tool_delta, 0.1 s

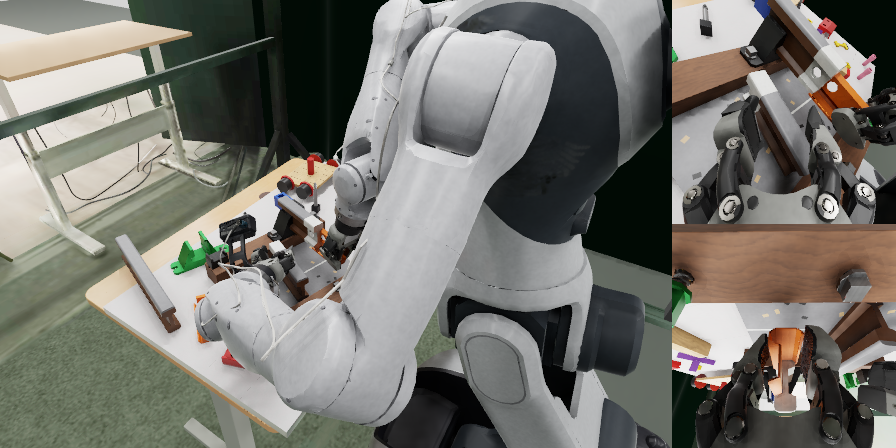R 6 628 714, -19 96 19, -75 -1 -66, 34. L -115 596 688, 17 31 93, 91 -41 -3, 45. Camera 698, 0 60 80, 100 0 0

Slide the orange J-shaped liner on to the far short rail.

R497500501500500500466 L500500500500500500501
